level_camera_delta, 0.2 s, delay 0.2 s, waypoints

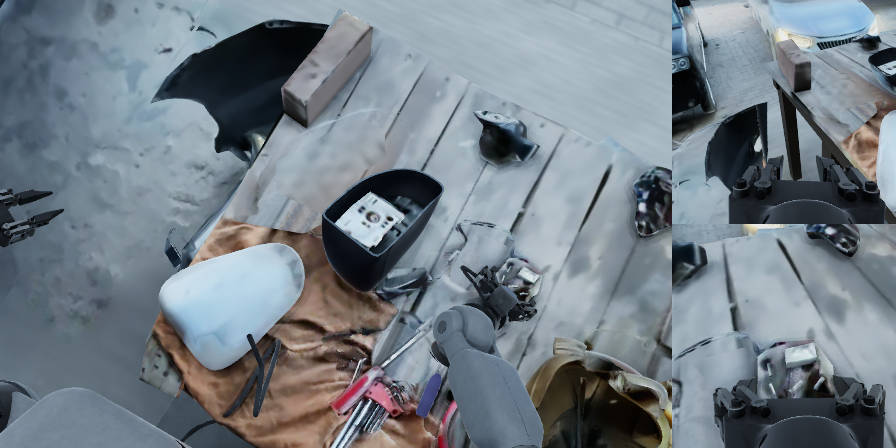R 366 1359 363, 49 72 49, 71 0 -71, 86. L -499 1122 445, 63 57 53, 59 8 -80, 40. Camera 1370, 0 94 34, 100 0 0

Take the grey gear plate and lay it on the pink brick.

R481428497501477499459 L600497519526527499491
